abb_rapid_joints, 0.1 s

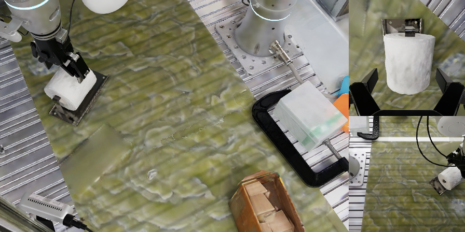R joints 0 -27 5 104 -2 39 -33, 613 -67 128, 0 -1 -100, 59 -80 1, 93. Camera 629 540 990, -23 -38 -90, -88 47 3
MoveAbsJ [-0.3,-26.8,4.6,103.7,-1.9,39.4,-32.9], vmax, fine, tool0;
g_MoveTo 93.0;

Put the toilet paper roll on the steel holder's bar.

MoveAbsJ [-0.6,-25.3,4.7,102.7,-1.6,37.2,-33.0], vmax, fine, tool0;
